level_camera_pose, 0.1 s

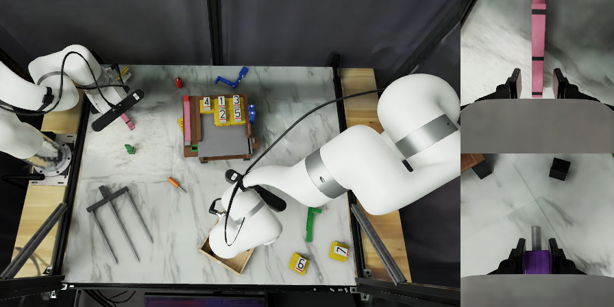R 64 930 163, 25 87 43, 86 0 -51, 26. L -382 921 485, 0 100 0, 76 0 65, 42. Camera 991, 0 94 33, 100 0 0
R516733291525587543586500449026 L405730371500600500576500565042

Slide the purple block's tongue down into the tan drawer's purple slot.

R516733291525587543586500449000
